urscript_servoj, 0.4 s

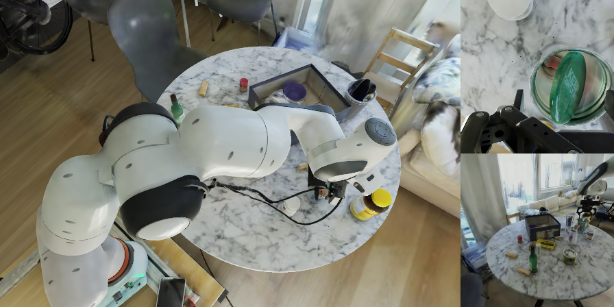R joints -24 32 -9 -95 7 127 23, 584 -361 134, 2 0 -100, 86 50 2, 86. Camera 161 -306 933, 35 29 -89, 64 -77 0
servoj([-0.4215, 0.5572, -0.1603, -1.6523, 0.1250, 2.2225, 0.4005])
rq_move(6)

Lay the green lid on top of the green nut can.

servoj([-0.4054, 0.5573, -0.1674, -1.6107, 0.1085, 2.1598, 0.4346])
rq_move(118)
